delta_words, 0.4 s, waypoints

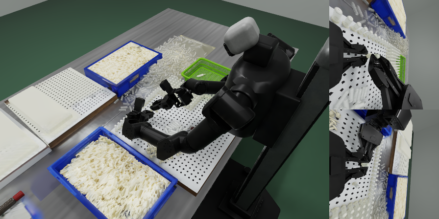R -76 985 953, -72 62 32, 41 0 91, 13. L -80 1041 955, 41 50 76, 88 0 -47, 4. Camera 1075, 0 73 69, 100 0 0

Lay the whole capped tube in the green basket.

R up 5 tipaway 0 close 9 L left 1 down 1 tipaway 0 close 4
